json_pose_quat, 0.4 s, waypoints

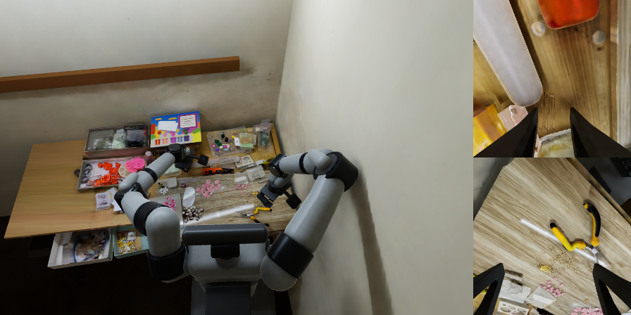R 297 -176 120, -2 0 -100, -71 70 1, 89. L 514 203 -2, -1 1 -100, -99 17 1, 31. Camera -188 -23 1191, 54 -1 -84, -2 -100 0
{"right": {"position": [0.297, -0.176, 0.120], "rotation": [0.012, 0.386, -0.923, -0.003], "gripper": 0.089}, "left": {"position": [0.514, 0.203, -0.002], "rotation": [0.003, 0.645, -0.764, -0.007], "gripper": 0.031}}

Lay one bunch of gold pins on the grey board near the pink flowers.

{"left": {"position": [0.520, 0.203, -0.005], "rotation": [-0.002, 0.645, -0.764, -0.001], "gripper": 0.030}}
